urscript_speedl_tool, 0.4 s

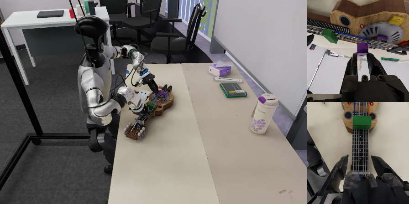R -53 699 854, 22 86 46, 90 0 -44, 57. L 15 663 1014, 55 74 -38, 35 20 91, 22. Camera 768, 0 59 81, 100 0 0

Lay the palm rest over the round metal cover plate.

speedl(in_tool([0.000, 0.001, -0.001, 0.00, 0.00, 0.00]), a=5) # right
rq_move(73) # right
speedl(in_tool([0.013, 0.023, -0.006, -0.14, -0.11, 0.38]), a=5) # left
rq_move(236) # left
